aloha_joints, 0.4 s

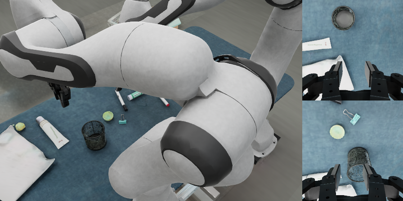R joints 22 -5 16 -141 34 146 56, 386 98 227, 0 38 -93, -100 -1 0, 33. L joints 4 -42 7 -147 6 106 55, 324 331 363, 0 1 -100, -100 4 0, 34. Camera -274 504 963, 51 -45 -74, -66 -75 0
[0.077, -0.728, 0.129, -2.571, 0.104, 1.845, 0.965, 0.40, 0.389, -0.082, 0.277, -2.458, 0.594, 2.541, 0.976, 0.39]

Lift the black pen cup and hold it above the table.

[0.089, -0.714, 0.151, -2.537, 0.119, 1.823, 0.994, 0.40, 0.426, 0.082, 0.316, -2.368, 0.708, 2.653, 0.917, 0.40]
